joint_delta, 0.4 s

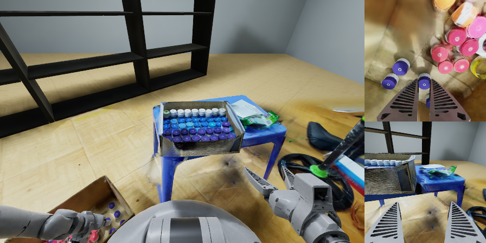R joints -128 4 9 -164 4 -18 5, 334 -275 535, 93 -4 -37, -2 -100 4, 118. L joints 5 56 123 -67 82 5 -3, 352 412 42, 34 -7 -94, 17 99 -1, 27. Base. Camera 42 22 970, 79 -3 -61, -2 -100 2

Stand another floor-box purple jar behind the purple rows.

L446551511414509456469473 B500500500
